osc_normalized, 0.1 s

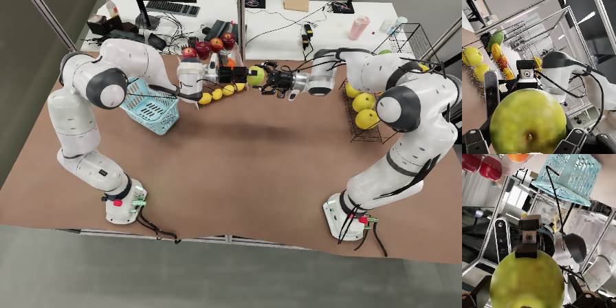R 479 -54 359, 1 100 9, -91 4 -42, 89. L 480 -66 358, -1 -100 4, -44 4 90, 79. Camera -286 2 1112, 44 2 -90, 7 -100 1

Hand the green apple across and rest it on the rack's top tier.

[0.000, 0.000, 0.000, 0.000, 0.000, 0.000, -1.00, 0.000, 0.000, 0.000, 0.000, 0.000, 0.000, 0.14]
